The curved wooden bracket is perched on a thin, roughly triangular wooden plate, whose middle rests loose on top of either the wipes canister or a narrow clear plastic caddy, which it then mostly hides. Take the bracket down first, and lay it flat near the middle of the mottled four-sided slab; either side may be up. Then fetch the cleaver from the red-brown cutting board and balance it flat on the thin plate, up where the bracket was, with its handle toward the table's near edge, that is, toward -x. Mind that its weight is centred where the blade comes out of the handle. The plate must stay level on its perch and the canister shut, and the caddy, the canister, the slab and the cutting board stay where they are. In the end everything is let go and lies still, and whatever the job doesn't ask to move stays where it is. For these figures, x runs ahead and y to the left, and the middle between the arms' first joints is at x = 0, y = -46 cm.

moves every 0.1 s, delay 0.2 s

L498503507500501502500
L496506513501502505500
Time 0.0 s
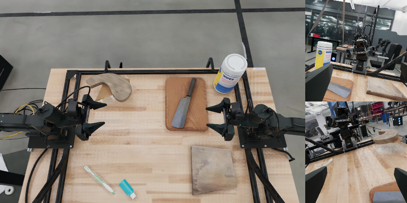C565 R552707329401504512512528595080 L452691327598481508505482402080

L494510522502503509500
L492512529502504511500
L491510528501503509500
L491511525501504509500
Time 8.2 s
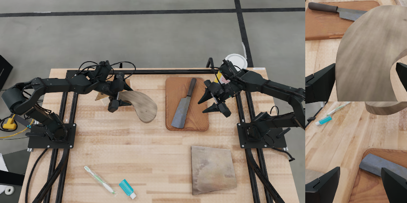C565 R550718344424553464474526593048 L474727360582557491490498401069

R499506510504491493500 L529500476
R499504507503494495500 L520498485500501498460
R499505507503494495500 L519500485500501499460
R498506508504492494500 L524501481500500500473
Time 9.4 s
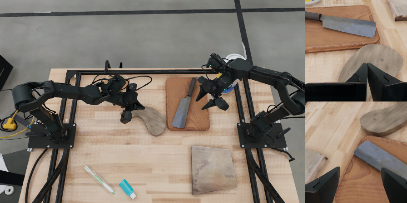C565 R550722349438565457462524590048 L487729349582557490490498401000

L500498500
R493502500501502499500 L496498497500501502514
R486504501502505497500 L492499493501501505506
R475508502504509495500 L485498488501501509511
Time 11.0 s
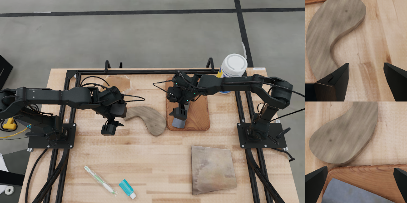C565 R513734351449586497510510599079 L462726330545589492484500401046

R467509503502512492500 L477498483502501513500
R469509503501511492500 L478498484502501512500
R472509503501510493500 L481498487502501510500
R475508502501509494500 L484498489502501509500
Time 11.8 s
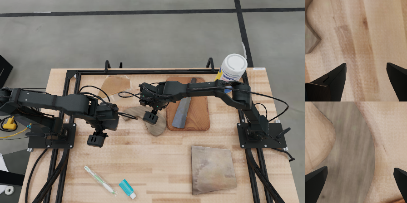C565 R492742353467594511537502593079 L447724320519598496481500402047

R491502500501503498500 L495500497501500503500
R492502500 L497500497
R494501501500502499500 L497500497500500502500
R495501501 L497500499
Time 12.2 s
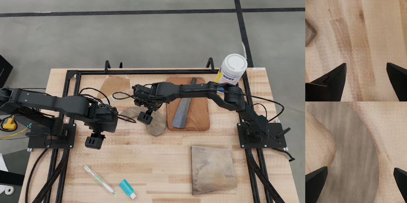C565 R489743353471595513540500591079 L445724318515599497481500402047

R495501501500502499500 L498499499
R494501501500502499500 L498499498500500501500
R494501501500502499500 L497500498500500502500
R497500500
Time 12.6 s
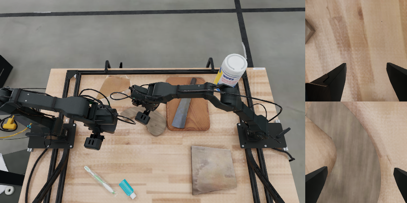C565 R487744353472595514543499590079 L445724318514599497481499402047

hold
hold
hold
hold
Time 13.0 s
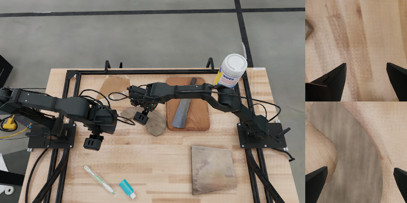C565 R486744353473595514543499590079 L444724317512599497481499402047

R498504500
R497508500499498500500
R495514500
R494516500499498501500
R495512500
R497510499
R498509500
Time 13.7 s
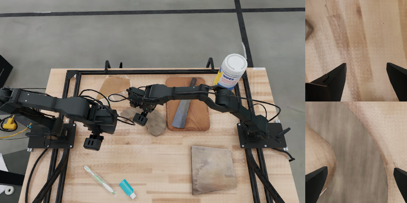C565 R484749353472595513542500591079 L444724317512599497481499402047

R498509500
R499507500
R499506500
R499505501
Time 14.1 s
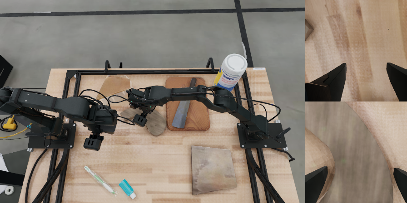C565 R483752353472595512542501591079 L444724317512599497481499402047

R499505500
R499504500
R499504500
R499502500
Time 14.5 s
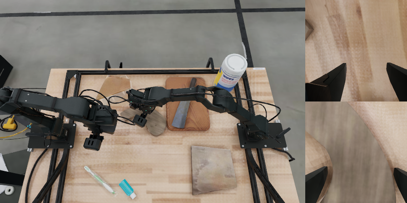C565 R483754353472595512542501591079 L444724317512599497481499402047

hold
R499500500500500500460
R499500500500500500460
R500501500500500500460
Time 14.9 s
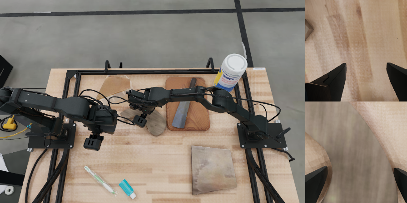C565 R483755353472595512542501591072 L444724317512599497481499402047

R500501500500500500460
R500500500500500500460
hold
hold
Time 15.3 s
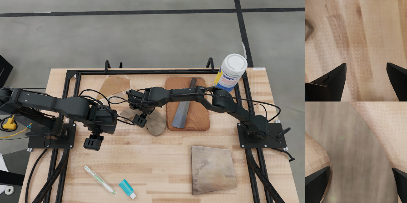C565 R483755353472595512542501591072 L444724317512599497481499402047

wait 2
R500497500
R500494500
R499489500
R498483500
R498484500
R499488500
R499493500
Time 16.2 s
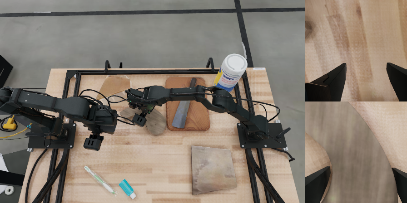C565 R483751353473595512542500591072 L444724317512599497481499402047

R500497500
hold
hold
hold
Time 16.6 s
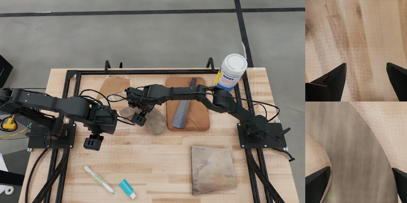C565 R483750353473595512542500591072 L444724317512599497481499402047

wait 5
R499496498
R500493495
R503487487
R506484481500498500490
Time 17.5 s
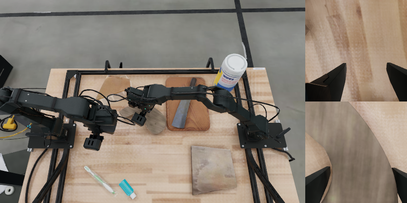C565 R483749353473595512541501591072 L444724317512599497481499402047

R512483475
R515484472500497500490
R514486475
R515488475500498500490
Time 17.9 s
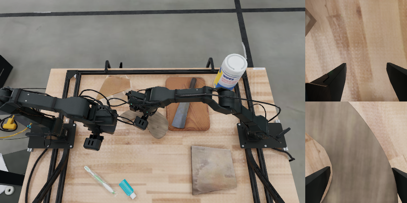C565 R487741344472595511539500592072 L444724317512599497481499402047

R518489473500497500490
R520490472500497500490
R521491472500497500490
R523491473500497500490
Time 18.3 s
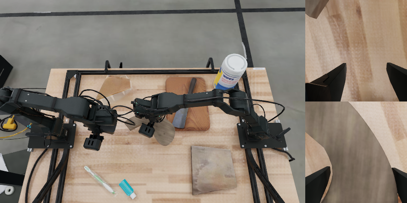C565 R493736333472595510535500594072 L444724317512599497481499402047

R523493474500497500490
R524494474500497500490
R525495473500497500490
R525496474500497500490
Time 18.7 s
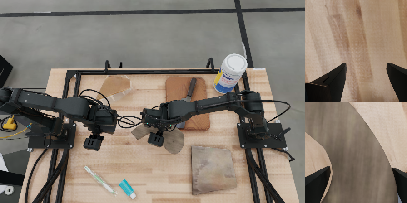C565 R503733323471595509531500595072 L444724317512599497481499402047

R526498476500497500490
R528500477500497500490
R528500478500497500490
R528502478500496500490
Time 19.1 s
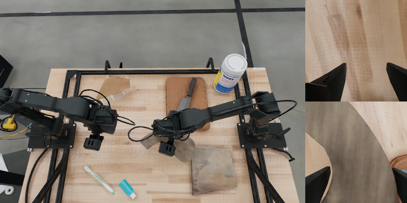C565 R513731313470595508526500596072 L444724317512599497481499402047

R529503479500496500490
R529504480500497500490
R530506481500497500490
R531508482500497500490
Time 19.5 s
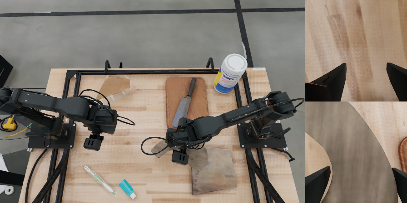C565 R525732305470595507521500598072 L444724317512599497481499402047

R531509483500497500490
R531510484500497500490
R532511485500497500490
R531511486500497500490
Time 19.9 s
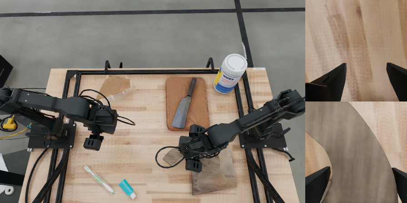C565 R536734299469595506518500598072 L444724317512599497481499402047

R529512488500498500490
R525513490500498500490
R521512492
R517509494500498500490
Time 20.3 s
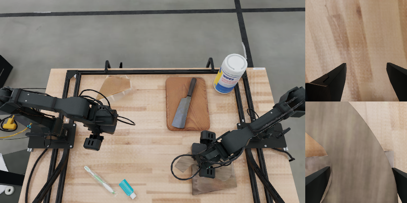C565 R549739293468595504513500599072 L444724317512599497481499402047

R509505497
R506505497
R506505497
R508507498
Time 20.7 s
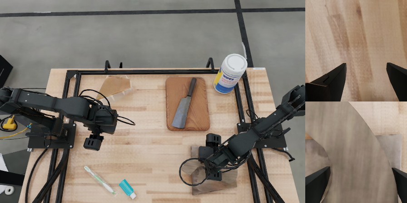C565 R553742292468595504512500599072 L444724317512599497481499402047

R506505498
R504504499500499500490
R504504499
R503503498
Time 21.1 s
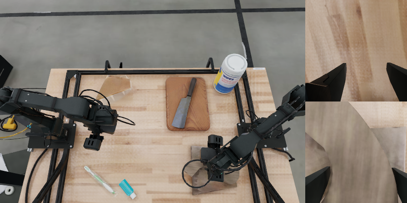C565 R556744291468595504511500599072 L444724317512599497481499402047

R502504499
R501505500
R501505500
R500503500
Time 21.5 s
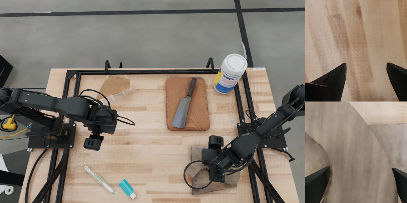C565 R557745290468595503510500599072 L444724317512599497481499402047

hold
hold
hold
R500502500
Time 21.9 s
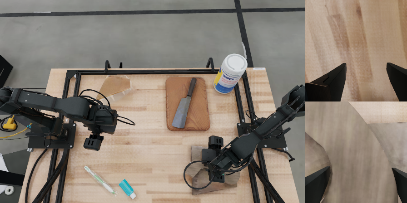C565 R557746290468595503510500599072 L444724317512599497481499402047

R500504500
R500505500
R501505500
R500505500
R500506501
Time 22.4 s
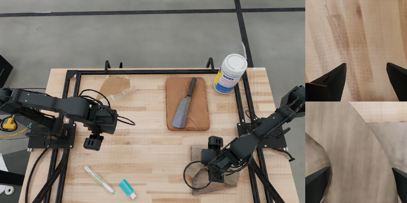C565 R557747290468595503510500599072 L444724317512599497481499402047

R500505500
R500504500
R500505500
R500500500
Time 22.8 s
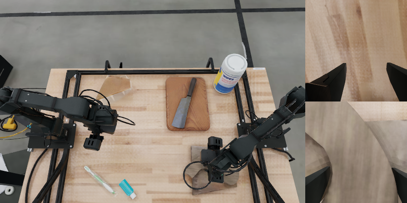C565 R557749290467595503510500599072 L444724317512599497481499402047

R500500500
R500500500
hold
hold
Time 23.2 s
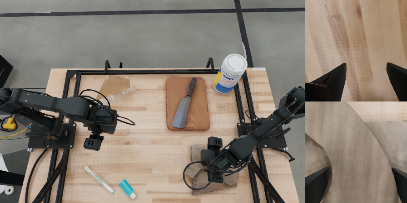C565 R556749290467594503510500599072 L444724317512599497481499402047

R500500500499500500514
R500500500500500500509
R501501500500500500508
hold
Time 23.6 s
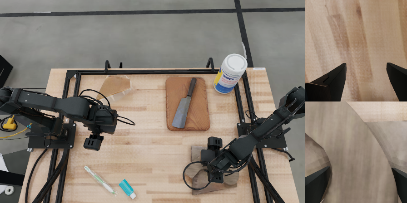C565 R556749290468595503511501599078 L444724317512599497481499402047

hold
hold
hold
R501495500
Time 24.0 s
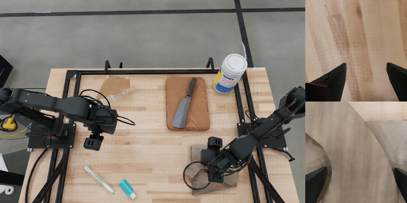C565 R557749290468595503510500599079 L444724317512599497481499402047

R502491500
R503483501
R504477503500498500500
R502477514500493499500
R500482524500489498500
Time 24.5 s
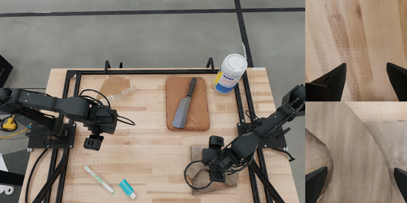C565 R558745291468595503510500599079 L444724317512599497481499402047

R497489532500486497500
R496494534500485496500
R496496527500488497500
R496496528501487497479
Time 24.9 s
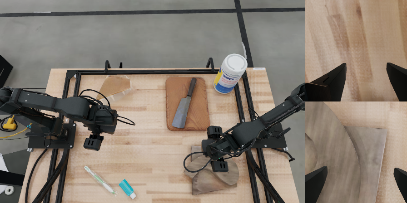C565 R557738302472596497493501600079 L444724317512599497481499402047

R495496532501486497479
R496496528500488497487
R496497527501487497488
R495498531501486497489
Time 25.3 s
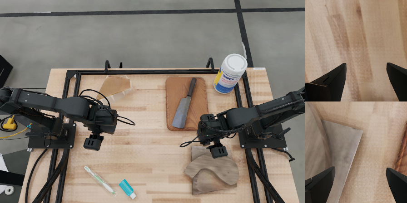C565 R556737314478597493475501597059 L444724317512599497481499402047

R495498528501488498493
R496499528502487497500
R496499532502486497500
R496499528501487498500
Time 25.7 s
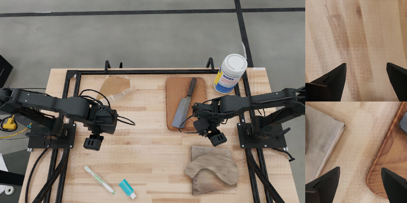C565 R554736324484598490460503592048 L444724317512599497481499402047

R496500528502487498500
R495500532502486497500
R496499529502488497500
R496501528502487498500
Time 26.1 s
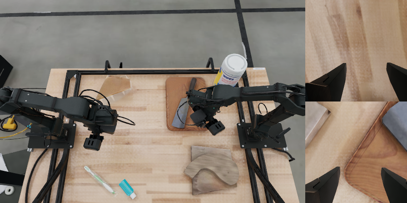C565 R552736337490599489443503582048 L444724317512599497481499402047

R495502532503486498500
R495501529503488498500
R496501529503487498500
R496502533503486497500
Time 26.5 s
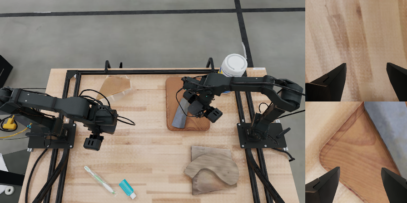C565 R551737349495599491428503570048 L444724317512599497481499402047

R496502529503488498500
R495503528503488499500
R495504530503487499500
R496503529503487498500
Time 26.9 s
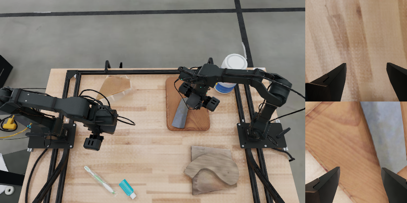C565 R549737359499600492419503559048 L444724317512599497481499402047

R496502524502489499500
R497502520502492499500
R497502518502493499500
R498502514502494499500
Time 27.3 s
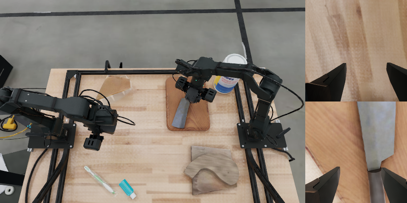C565 R547739370501600495410503544048 L444724317512599497481499402047

R498501511501496500500
R499501508501497500500
R499500507501497500500
R499501506
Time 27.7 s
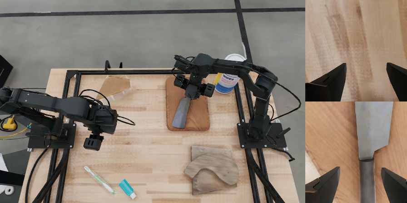C565 R547740375502600497408503538048 L444724317512599497481499402047

R499501505501498500500
R499500505501498500500
R499500506501497500500
R499500506
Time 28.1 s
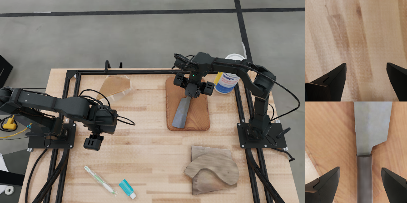C565 R546740377503600498407503535048 L444724317512599497481499402047

R499500503
hold
hold
hold
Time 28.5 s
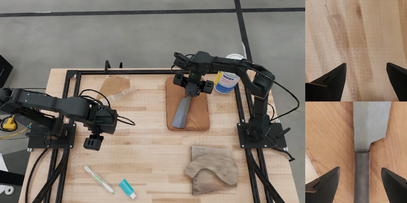C565 R546740378502600498406503534048 L444724317512599497481499402047

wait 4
R499504501500499500500
R499508502500498500500
R499513502
R499515501500498500500
R499513501
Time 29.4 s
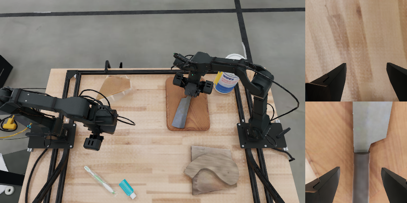C565 R546743378503600498405503532048 L444724317512599497481499402047

R499510500
R500509500
R500508500
R500506500
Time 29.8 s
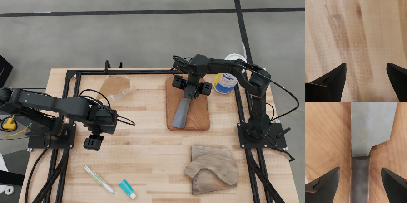C565 R546747379503600498405503531048 L444724317512599497481499402047

R500505499
R500505499
R500505499
R500504500
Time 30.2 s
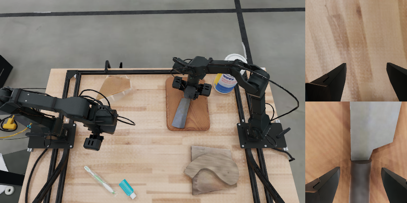C565 R546750378503600498405503531048 L444724317512599497481499402047

R500503500
hold
R500501500500500500460
R500500500500500500460
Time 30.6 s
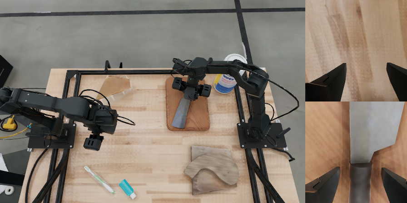C565 R546751378503600498405503531048 L444724317512599497481499402047

R500500500500500500464
R500500500500500500475
R500500500500500500475
R500500500500500500475
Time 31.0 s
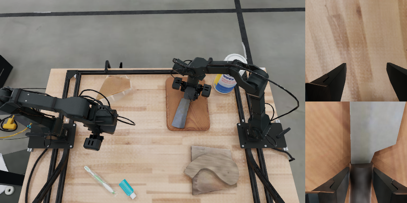C565 R546751379503600498405503531026 L444724317512599497481499402047

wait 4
R500496500
R500492500
R498485499500501500490
R497479497500503500490
R491479491501508500490
R488482486501511500490
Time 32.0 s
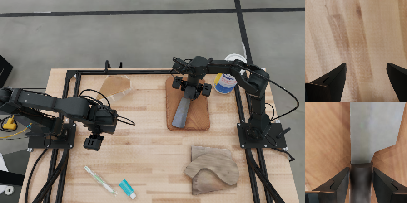C565 R545747378503600497405504532026 L444724317512599497481499402047

R483488479500516501490
R480492477500519501490
R479495475500520501490
R479496474500520501490
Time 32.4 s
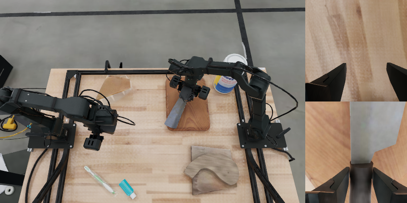C565 R540742371504600498414504551026 L444724317512599497481499402047

R480498474500520500490
R479498473500520500490
R478498474500520500490
R479499474500520500490
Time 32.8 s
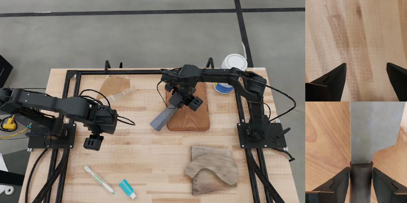C565 R532742360503600499431503573026 L444724317512599497481499402047

R479499474500521501490
R479500474500520501490
R479501474500520500490
R479501474500520500490
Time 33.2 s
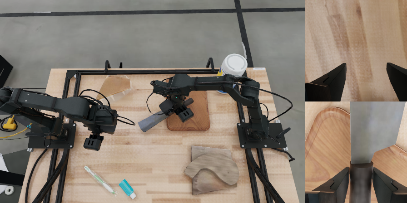C565 R524742349504600499454503589026 L444724317512599497481499402047

R479501474500520500490
R479502474500521501490
R479503474500520501490
R479504474500520500490
